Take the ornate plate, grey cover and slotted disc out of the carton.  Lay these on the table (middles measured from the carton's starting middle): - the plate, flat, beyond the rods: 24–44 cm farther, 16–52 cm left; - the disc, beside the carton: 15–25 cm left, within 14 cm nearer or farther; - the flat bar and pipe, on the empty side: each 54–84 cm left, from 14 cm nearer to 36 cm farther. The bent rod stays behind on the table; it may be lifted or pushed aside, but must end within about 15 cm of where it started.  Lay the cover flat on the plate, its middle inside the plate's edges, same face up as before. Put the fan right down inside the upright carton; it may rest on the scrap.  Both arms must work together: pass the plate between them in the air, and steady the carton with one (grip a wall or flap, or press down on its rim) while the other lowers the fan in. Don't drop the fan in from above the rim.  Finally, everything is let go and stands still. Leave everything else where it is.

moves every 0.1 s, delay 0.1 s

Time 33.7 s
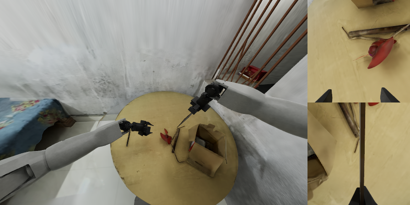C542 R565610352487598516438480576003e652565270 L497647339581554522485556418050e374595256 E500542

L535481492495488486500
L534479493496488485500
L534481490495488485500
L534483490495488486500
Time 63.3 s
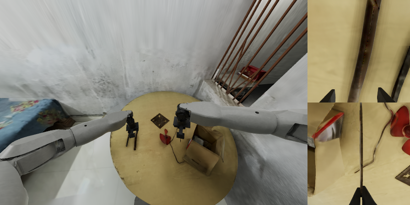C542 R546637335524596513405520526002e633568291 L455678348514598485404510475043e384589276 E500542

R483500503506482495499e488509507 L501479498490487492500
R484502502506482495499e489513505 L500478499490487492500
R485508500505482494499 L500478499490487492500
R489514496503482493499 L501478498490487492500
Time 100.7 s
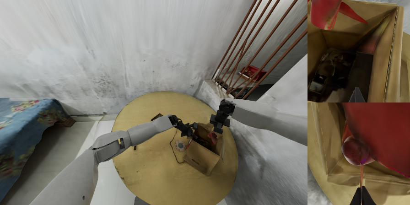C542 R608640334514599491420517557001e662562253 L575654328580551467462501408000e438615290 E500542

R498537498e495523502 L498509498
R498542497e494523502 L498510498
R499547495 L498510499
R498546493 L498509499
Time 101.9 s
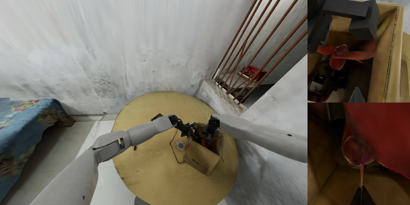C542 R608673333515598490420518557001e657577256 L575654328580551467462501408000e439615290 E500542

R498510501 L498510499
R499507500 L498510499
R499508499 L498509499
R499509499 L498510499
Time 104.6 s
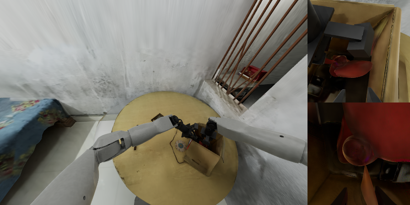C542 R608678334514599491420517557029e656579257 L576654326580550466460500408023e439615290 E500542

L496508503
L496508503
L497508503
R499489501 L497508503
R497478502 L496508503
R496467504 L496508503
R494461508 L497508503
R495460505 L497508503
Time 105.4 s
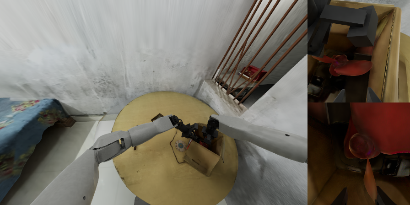C542 R607668334514598489420518557029e657576256 L576654326580550466460500408023e439615290 E500542

R497461501 L496508503
R498465499 L496508503
R500457498 L493496504
R499448497 L490484505
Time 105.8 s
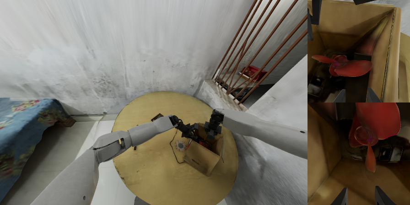C542 R606654333514598488420518557029e660571254 L576654326579551467461500408023e438615290 E500542

R499450498 L477485508501499503500
R501457500 L466487513502500504500
R500478499 L461491516502500504500
R499494499 L462492516502500503500
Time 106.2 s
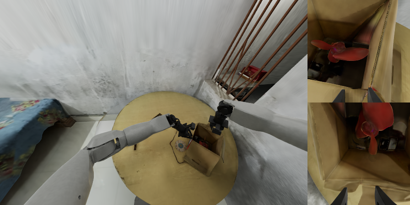C542 R606636333514599491420517557029e662566252 L565654330576557469463499407023e431612290 E500542

L465492513502500503500
R498501499 L466493511502500503500
L466495512503500503500e479493496
L466499512503500504500e480494495
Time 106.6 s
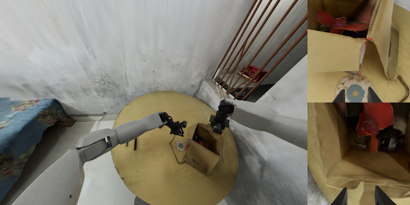C542 R606636333514599491420517557029e662566252 L551656334572563471464499407023e422609290 E500542

L473509510503500505500
Re500493503 L480517506503500506500
Re500492504 L491524502502501506500
R499495504 L500525502502501505500
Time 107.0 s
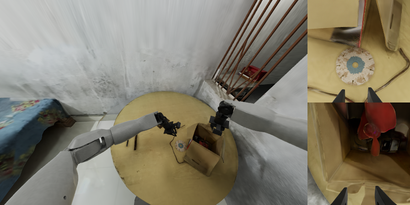C542 R606639330515598488420519557029e662565252 L541665336565571474464499407023e418609288 E500542

R499493507 L505525503503500504500
R500500500 L508524499502500504500
R501505497 L507526497502500504500
R501503498 L507527499502500505500e516511497
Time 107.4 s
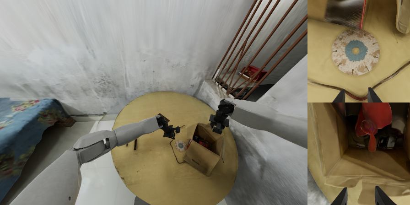C542 R606637332514598490420517557029e662564252 L541679336559578479466500406023e423611288 E500542

L510526499501501504500e519512497
L514527495501501503500
L519520494
L520514495
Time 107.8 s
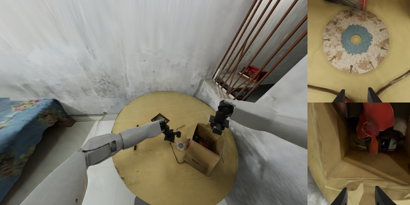C542 R606637332514598490420517557029e662564252 L544693335553583481466500406023e429616287 E500542

L517507496
L514504498
L513502499
L512502499
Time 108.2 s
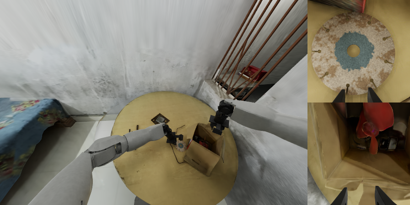C542 R606637332514599490420517557029e662564252 L548698334553583481466500406023e434618286 E500542

L511500498
L509499499
L507499500
L506501499
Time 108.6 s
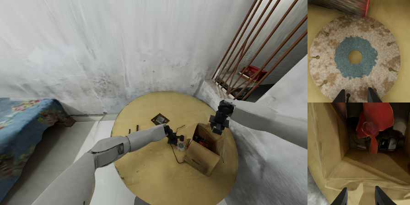C542 R606637332514599490420517557029e662564252 L550700334554582481466501406023e436619286 E500542

L506503498
L506506496
L504506495
L503505494
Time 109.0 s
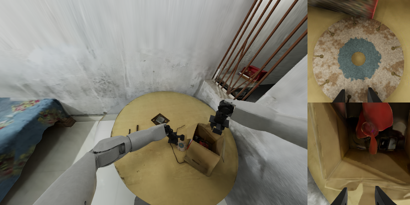C542 R606637332514599490420517557029e662564252 L552700335555581482466502406023e438619286 E500542

L501505493
L500505493
L500505493
L500505493
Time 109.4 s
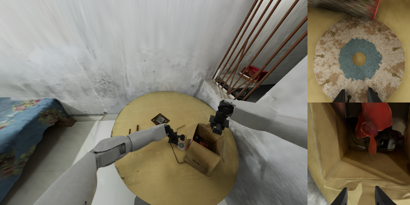C542 R606637332514599490420517557029e662564252 L552700335555581482466502406023e438619286 E500542

L500505493
L500505493
L500505493
L500505493
L500505493
L500505493
L500505493
L500505493
L497504496
L495502498
L491502499
L489502500
L486503501
L483503503
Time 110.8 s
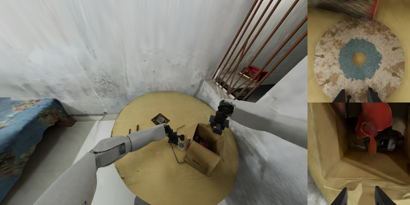C542 R606637332514599490420517557029e662564252 L551700335556581481465503406024e437619286 E500542

L481500504
L480498504
L479484506
L480470507
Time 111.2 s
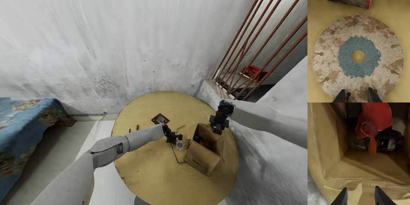C542 R606637332514599490420517557029e662564252 L546700335555582480466500406024e432618286 E500542

L479452511
L481438514
L482430518
L480433517e472478505
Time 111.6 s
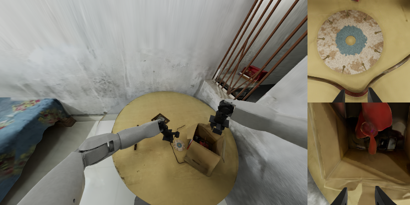C542 R606637332514599490420517557029e662564252 L537683338553582480466499406024e423612287 E500542

L482445512e477483502
L486454508
L493474502
L499485501
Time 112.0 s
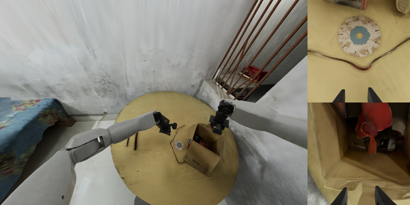C542 R606637332514599490420517557029e662564252 L530667342553583481466501406024e415607288 E500542

L502490501
L503490500
L503490500
L503490500
L502494500
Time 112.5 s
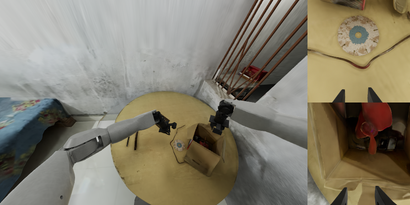C542 R606637332514599490420517557029e662564252 L530667341553582481466500406024e415606288 E500542

L502496500
L501497500
L501498501
L501498501
hold
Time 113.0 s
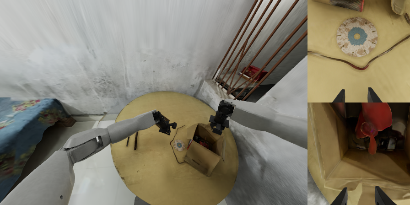C542 R606637332514599490420517557029e662564252 L531666341554582480466500406024e415606289 E500542

hold
hold
hold
hold
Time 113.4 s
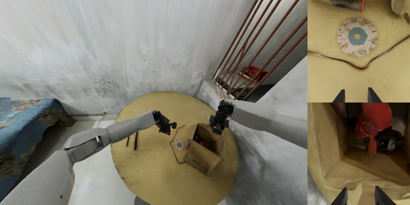C542 R606637332514599490420517557029e662564252 L531666341554582480466500406024e415606289 E500542

hold
hold
hold
hold
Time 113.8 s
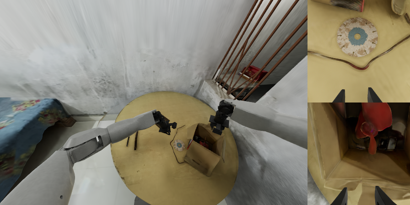C542 R606637332514599490420517557029e662564252 L531666341554582480466500406024e415606289 E500542

hold
hold
hold
hold
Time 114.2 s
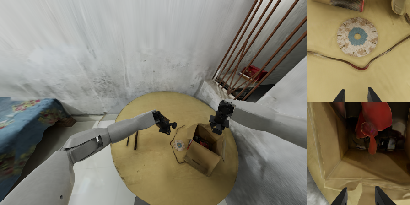C542 R606637332514599490420517557029e662564252 L531666341554582480466500406024e415606289 E500542

done
